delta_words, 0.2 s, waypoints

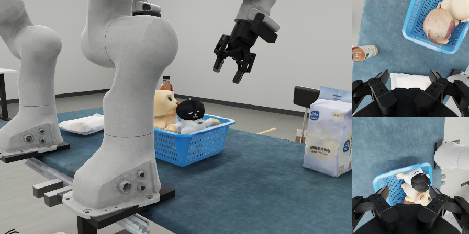R 148 86 971, -40 91 -15, -72 -41 -56, 84. L -144 41 1267, 0 100 0, -41 0 -91, 84. Camera 342, 0 21 98, 100 0 0

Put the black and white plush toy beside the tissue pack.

R left 53 down 16 near 3 tipnear 2 ccw 1 tipright 9 L right 0
